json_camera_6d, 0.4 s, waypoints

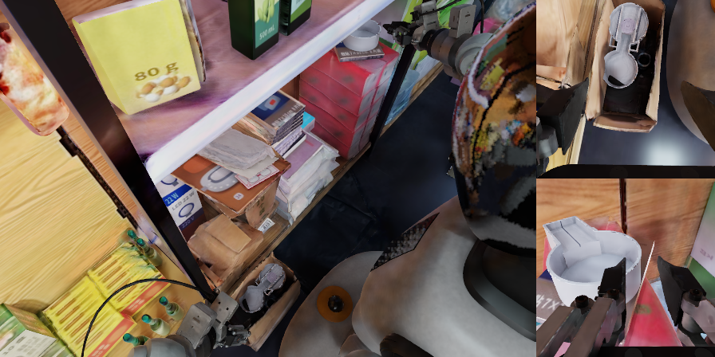R 335 -423 952, -40 -56 73, 91 -36 23, 25. L -73 308 809, 32 4 95, 82 49 -30, 72. Camera 1118, 0 -53 -85
{"right": {"position": [0.335, -0.423, 0.952], "rotation": [-0.135, -0.747, -0.651, 0.906, -0.359, 0.225], "gripper": 0.025}, "left": {"position": [-0.073, 0.308, 0.809], "rotation": [0.472, -0.873, -0.123, 0.820, 0.486, -0.302], "gripper": 0.072}}

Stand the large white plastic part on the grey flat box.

{"right": {"position": [0.339, -0.412, 0.944], "rotation": [-0.136, -0.739, -0.660, 0.902, -0.368, 0.226], "gripper": 0.026}, "left": {"position": [-0.073, 0.308, 0.809], "rotation": [0.473, -0.873, -0.117, 0.822, 0.485, -0.298], "gripper": 0.072}}
